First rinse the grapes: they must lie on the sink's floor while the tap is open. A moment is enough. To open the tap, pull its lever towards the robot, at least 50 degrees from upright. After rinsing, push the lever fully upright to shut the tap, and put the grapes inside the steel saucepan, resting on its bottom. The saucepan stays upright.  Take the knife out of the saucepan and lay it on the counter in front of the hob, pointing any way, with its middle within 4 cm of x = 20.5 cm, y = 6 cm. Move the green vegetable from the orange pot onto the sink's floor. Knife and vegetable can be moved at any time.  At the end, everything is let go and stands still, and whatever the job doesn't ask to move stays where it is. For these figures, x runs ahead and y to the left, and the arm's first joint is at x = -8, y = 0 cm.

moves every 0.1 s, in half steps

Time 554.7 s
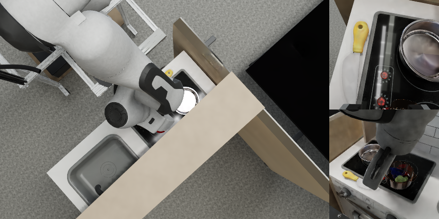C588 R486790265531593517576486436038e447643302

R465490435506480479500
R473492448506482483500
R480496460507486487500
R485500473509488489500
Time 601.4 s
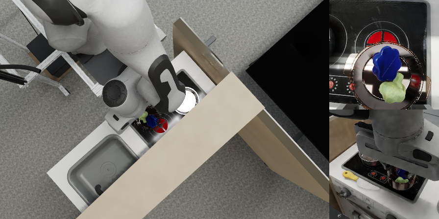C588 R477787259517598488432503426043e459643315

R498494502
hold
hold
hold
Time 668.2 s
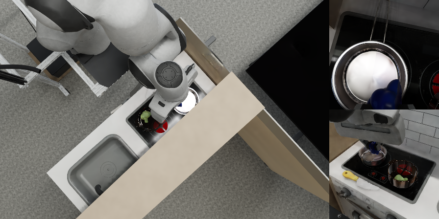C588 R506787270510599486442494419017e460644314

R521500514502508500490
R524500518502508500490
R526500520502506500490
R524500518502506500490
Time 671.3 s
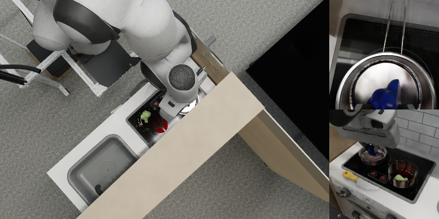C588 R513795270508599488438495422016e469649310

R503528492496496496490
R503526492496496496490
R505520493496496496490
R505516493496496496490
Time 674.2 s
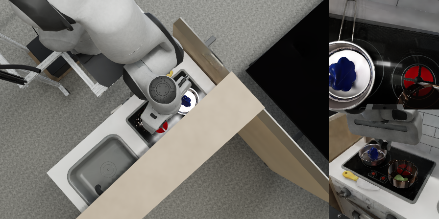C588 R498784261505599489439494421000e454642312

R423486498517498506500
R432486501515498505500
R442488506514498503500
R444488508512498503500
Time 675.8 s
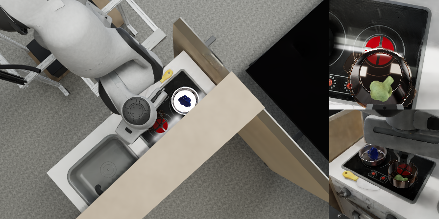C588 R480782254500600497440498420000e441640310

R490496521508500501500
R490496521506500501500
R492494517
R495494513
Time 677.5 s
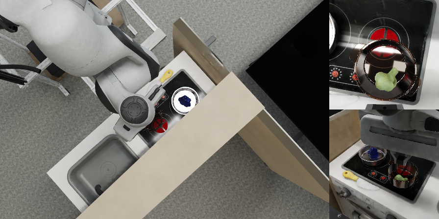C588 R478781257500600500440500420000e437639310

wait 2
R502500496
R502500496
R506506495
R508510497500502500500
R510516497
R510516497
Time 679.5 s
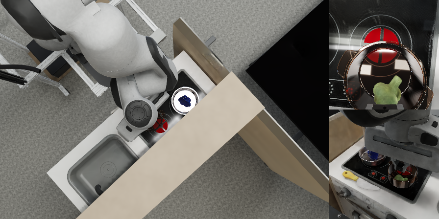C588 R480790256500600501433501426000e454643308

R499518492
R497520490
R497518490
R497518490
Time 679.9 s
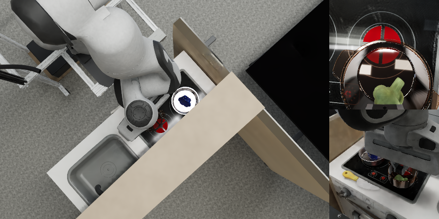C588 R480792256500600501433501426000e458645306

R497520490
R497518490
R497516490
R497514490
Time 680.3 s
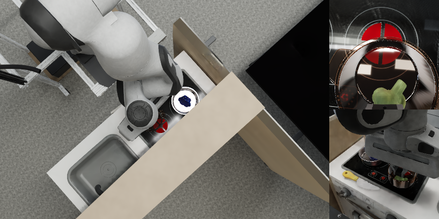C588 R480795256500600502433501426000e460646304

R497512490
R497512490
R497512490
R495514490
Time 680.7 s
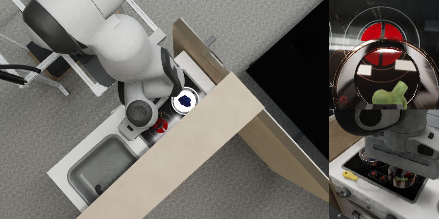C588 R481796256501600501433501426000e461647303

R500500500500500500500
hold
hold
hold
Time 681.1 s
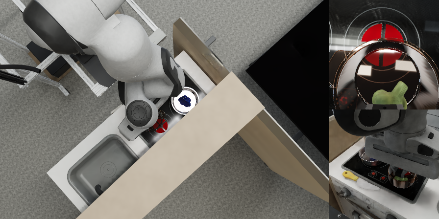C588 R481796256501600501433501426000e461647303

hold
R498508496
R497516494
R501516492
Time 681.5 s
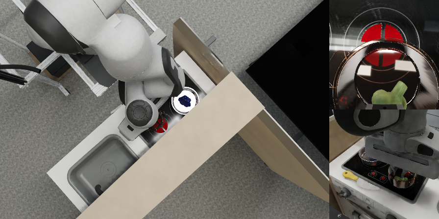C588 R481796256501600501433501426000e461647303

R507514489
R509512491
R511512491
R511512493
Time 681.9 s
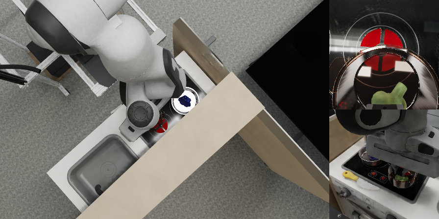C588 R482796255501600500433501426000e462647303

R514512495
R514512495
R516510494
R516510494
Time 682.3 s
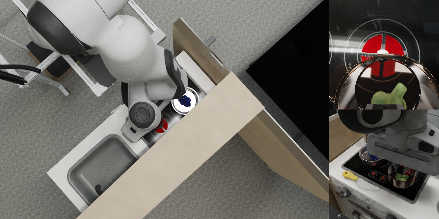C588 R483796254501600500433501426000e462648303

R514510495
R513508493
R511504493
R511504491
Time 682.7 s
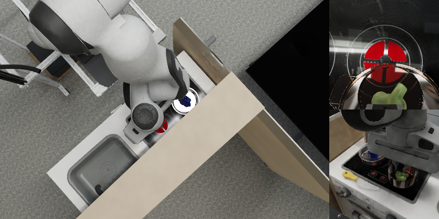C588 R485795254501600500433501426000e463648303

R511504491
R509506491
R505506493
R502488498
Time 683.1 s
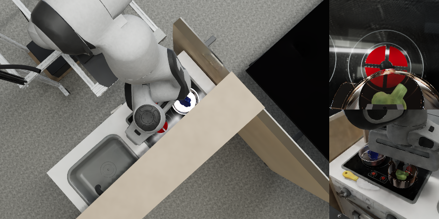C588 R486795253501600500433501426000e464648303

R500470504
R499462506
R499456510
R489450515499502492540
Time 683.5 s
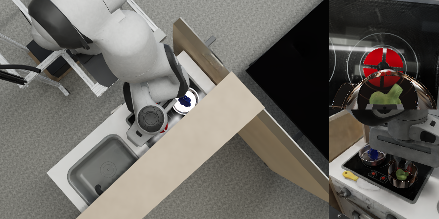C588 R486793252498600500433498425004e462647306

R482444520499502490540
R469440529497500486540
R460434538494500484519
R460436544492500483500
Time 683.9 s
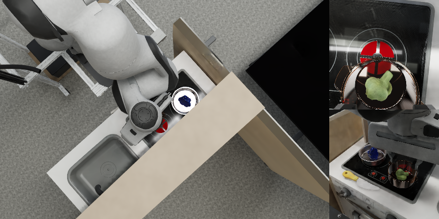C588 R482787253498600497434496425047e453643308

R464440546492502481500
R480454540496502480500
R493468529498502482500
R502482516499502486500
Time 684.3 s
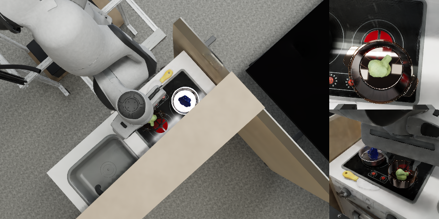C588 R478782257502600496433498425047e439639310

R505492510497502490500
R500500500500500500500
hold
hold
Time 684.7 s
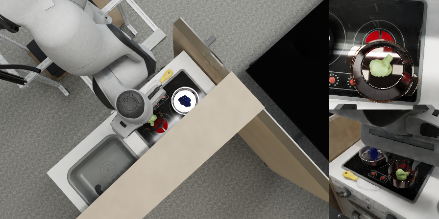C588 R478782257503600496433498426047e438639310

hold
hold
hold
hold
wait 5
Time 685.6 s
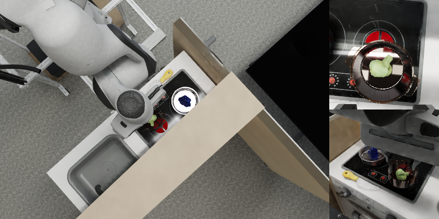C588 R478782257503600495433498425047e438639310

R510504495498488500488
R519510490498478500488
R521518484496462500500
R518526476494452501508
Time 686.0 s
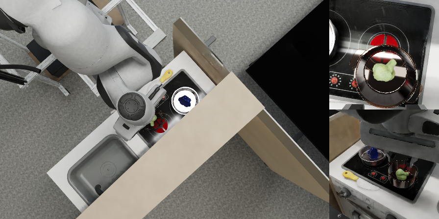C588 R480782256504600497441500419034e441640310

R516532476490446503500
R514534475486446503500
R510536475486444503500
R508534477486446503500
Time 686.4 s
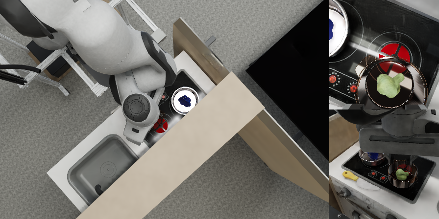C588 R484786255506600495464498407034e450642308

R504526478488460503500
R500522482490470503500
R500520484490474501500
R499514486490480501500
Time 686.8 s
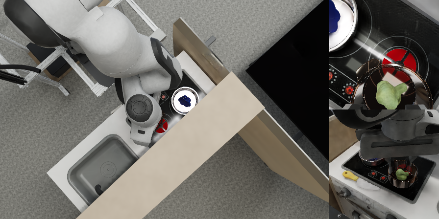C588 R485789255506600494479496402034e454644305

R499516486492486501500
R497518486492492501500
R497520486492496501500
R494518484492496501500
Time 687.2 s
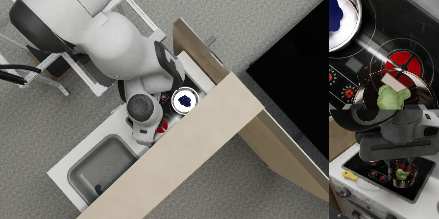C588 R486791255507600494483496402034e456645303

R492512485492498503500
R492508483492498501500
R492504485492498501500
R490502485492498501500
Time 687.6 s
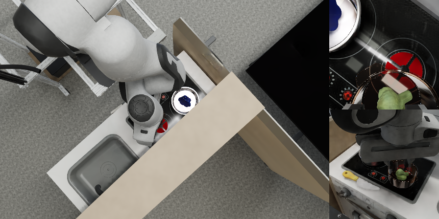C588 R486793255506600494483496402034e457646301

R490500485492498501500
R491502487492498501500
R493502493
R496502496
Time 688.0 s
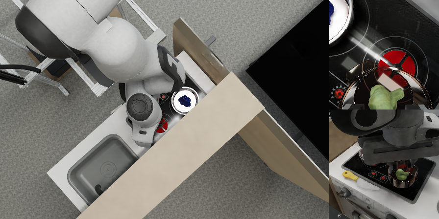C588 R485793253506599491484492402034e458646301

hold
hold
hold
hold
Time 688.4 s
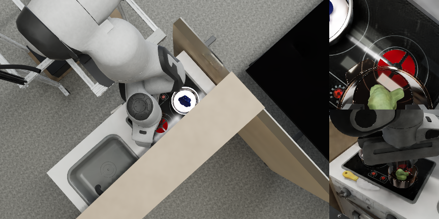C588 R485793253506599491484492402034e458647300

hold
hold
R500504498
R500508496
R499514494
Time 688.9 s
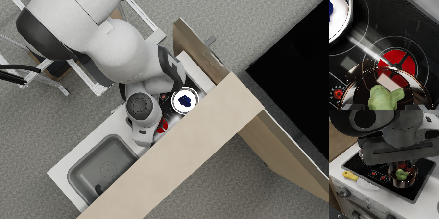C588 R485793253506599490484492402034e458647300

R499518492
R503522492502500502500
R503524494
R506524495
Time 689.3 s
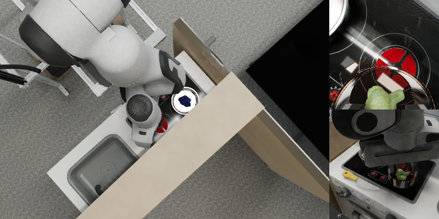C588 R485795253506599491484492402034e459648297

R504524498
R504524498
R502522496
R502520496
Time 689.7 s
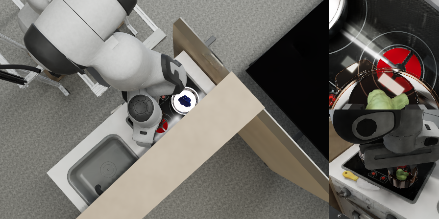C588 R485798253506599491484492402034e460650294

R502514498
R502508500
R500504502
R500500504
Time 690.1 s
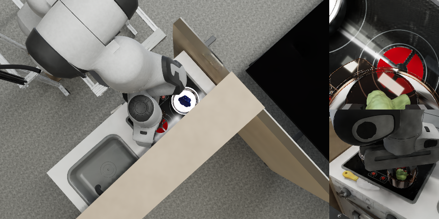C588 R485799253506599492483493402034e460651293

hold
hold
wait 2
R498500500500498502495
R498500500500498502495
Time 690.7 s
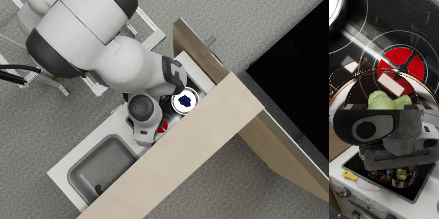C588 R485799253506599492484493402029e460651293

R498500500500500502493
R498500502500500500493
R498500502500500500495
R498500502500500500493
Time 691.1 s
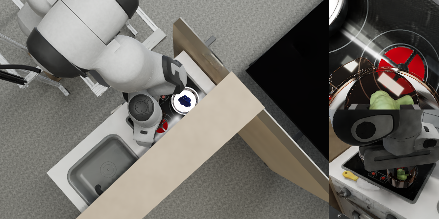C588 R485799253505599491484492402024e461651293

R500500500500500500495
R500500500500500500495
R500500500500500500506
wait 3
R497486508
R493474515
R494464517
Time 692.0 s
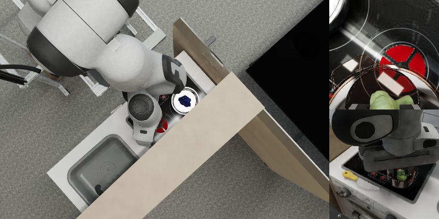C588 R484799254505599491485492402024e461650294

R496454519
R500446518
R502442518504502498500
R495440511506504495500
